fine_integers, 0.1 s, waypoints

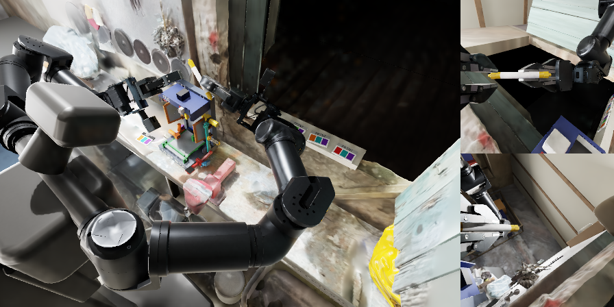R 442 -1 397, -26 89 37, 76 42 -50, 13. L 403 84 400, 65 -66 39, 75 45 -49, 18. Camera 12 -461 824, 48 41 -77, 65 -76 0
44205,-131,39711,-9745,-7276,-6335,1308,40284,8364,40039,1439,12462,-11865,1761

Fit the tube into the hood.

44241,-66,39701,-9739,-7247,-6330,0,40525,7030,40037,1602,12745,-12076,1804
